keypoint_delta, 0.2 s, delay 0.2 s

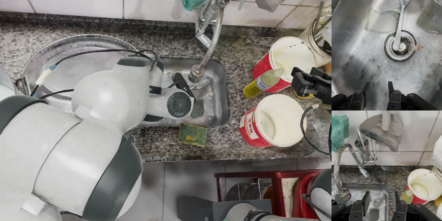R 403 490 231, -3 69 72, 100 0 4, 45. L 119 957 296, -4 94 33, 57 30 -77, 34. Camera 1084, 15 96 25, 99 -16 0

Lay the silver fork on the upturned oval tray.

R500500500505500500496500500 L524532535556492473564512483
